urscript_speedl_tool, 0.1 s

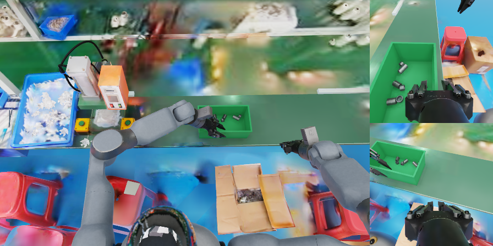R 420 1097 437, -14 87 48, 96 1 28, 13. L 179 1184 532, 67 74 1, 1 0 -100, 39. Camera 1257, -1 90 44, 100 1 0

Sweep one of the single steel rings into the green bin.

speedl(in_tool([0.000, 0.000, 0.000, 0.00, 0.00, 0.00]), a=5) # right
rq_move(221) # right
speedl(in_tool([-0.010, -0.016, -0.142, 0.01, -0.03, -0.01]), a=5) # left
rq_move(156) # left
